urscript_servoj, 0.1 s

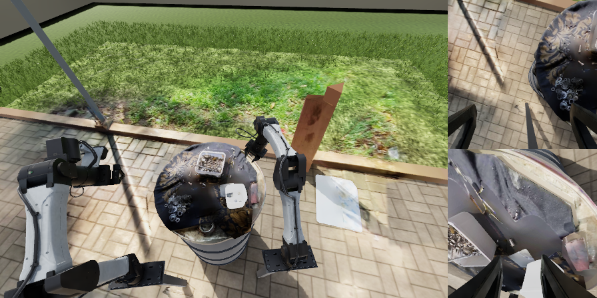R joints 4 135 128 -82 -20 44, 453 -218 115, -1 34 -94, -64 -73 -25, 41. L joints 12 77 99 -83 5 10, 281 355 320, 49 2 -87, 1 -100 -1, 98. Camera -84 -56 877, 63 -3 -78, -9 -100 -3
servoj([0.0774, 2.3529, 2.2304, -1.4368, -0.3417, 0.7690]) # right
rq_move(149) # right
servoj([0.2096, 1.3489, 1.7239, -1.4436, 0.0872, 0.1781]) # left
rq_move(0) # left

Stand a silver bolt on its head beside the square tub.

servoj([0.1185, 2.5742, 2.4247, -1.4710, -0.4116, 0.9670]) # right
rq_move(150) # right
